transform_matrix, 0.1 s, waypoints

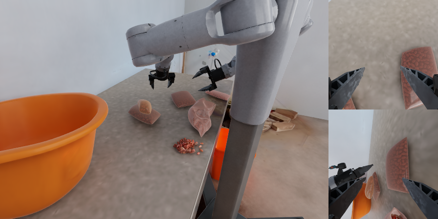R 356 -172 106, 67 57 -47, -32 -35 -88, 82. L 495 -19 86, 36 -24 -90, -55 -83 1, 83. Camera -205 701 486, 60 -64 -47, -73 -68 0
right matrix: 0.667 -0.319 0.674 0.356 -0.743 -0.352 0.569 -0.172 0.056 -0.880 -0.472 0.106; gripper: 0.082
left matrix: 0.752 -0.554 0.358 0.495 -0.497 -0.833 -0.244 -0.019 0.433 0.006 -0.901 0.086; gripper: 0.083

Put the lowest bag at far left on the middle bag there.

right matrix: 0.653 -0.329 0.682 0.351 -0.757 -0.307 0.576 -0.171 0.020 -0.893 -0.450 0.097
left matrix: 0.743 -0.569 0.354 0.498 -0.516 -0.822 -0.239 -0.025 0.427 -0.005 -0.904 0.079
